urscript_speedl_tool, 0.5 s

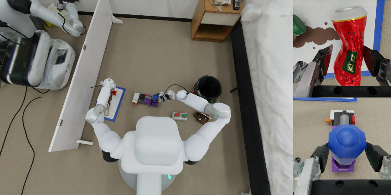R 99 1291 442, -71 68 18, 25 0 97, 58. L -379 1406 544, -16 98 12, 30 -7 95, 53. Camera 1491, 0 95 32, 100 0 0

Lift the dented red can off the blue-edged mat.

speedl(in_tool([-0.034, 0.000, 0.029, 0.00, 0.01, 0.02]), a=5) # right
rq_move(210) # right
speedl(in_tool([0.000, 0.000, 0.000, 0.00, 0.00, 0.00]), a=5) # left
rq_move(224) # left
